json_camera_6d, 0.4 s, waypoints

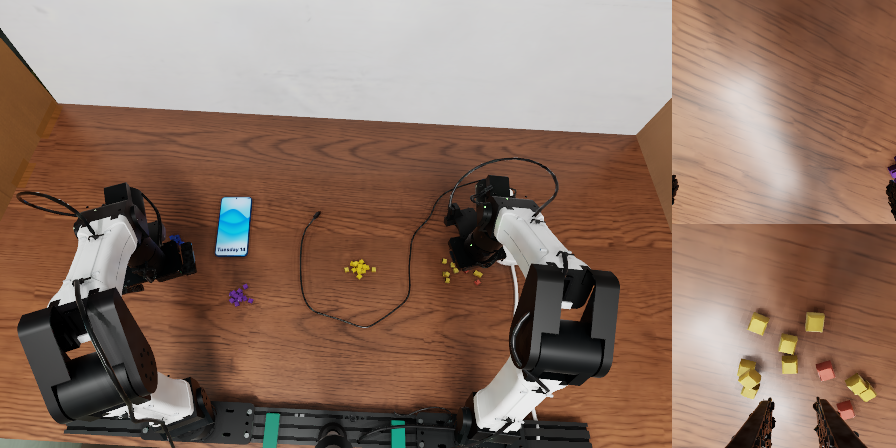R 279 85 901, -3 41 91, 97 -20 12, 18. L -343 112 829, -3 46 89, 94 -28 17, 94. Camera 884, 2 -46 -89
{"right": {"position": [0.279, 0.085, 0.901], "rotation": [-0.232, -0.890, 0.392, 0.972, -0.198, 0.124], "gripper": 0.018}, "left": {"position": [-0.343, 0.112, 0.829], "rotation": [-0.326, -0.841, 0.432, 0.945, -0.278, 0.173], "gripper": 0.094}}

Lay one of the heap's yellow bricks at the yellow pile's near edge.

{"right": {"position": [0.278, 0.093, 0.906], "rotation": [-0.253, -0.878, 0.408, 0.967, -0.220, 0.125], "gripper": 0.017}, "left": {"position": [-0.343, 0.114, 0.832], "rotation": [-0.344, -0.832, 0.434, 0.939, -0.297, 0.175], "gripper": 0.095}}
